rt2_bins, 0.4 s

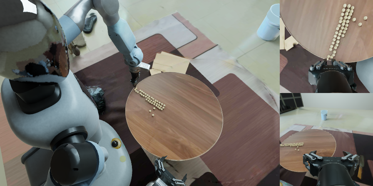R 307 -323 266, 79 23 -57, 27 -96 -1, 104. L 429 251 36, 0 0 -100, -77 -64 0, 18. Camera 83 -387 1152, 26 44 -86, 86 -51 0

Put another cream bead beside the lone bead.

0 128 128 128 128 128 128 0 128 132 126 128 128 128 206
